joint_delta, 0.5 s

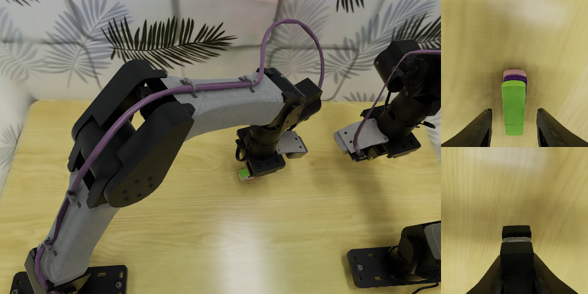R joints 6 81 52 -62 0 -97, 218 -286 94, -2 0 -100, 97 23 -2, 18. L joints -59 127 98 -61 0 17, 220 -50 42, -1 1 -100, -97 -25 1, 35. Camera -66 68 652, 48 -7 -87, -7 -100 4

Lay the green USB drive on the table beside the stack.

R500500500500500500487 L498504483518497498499
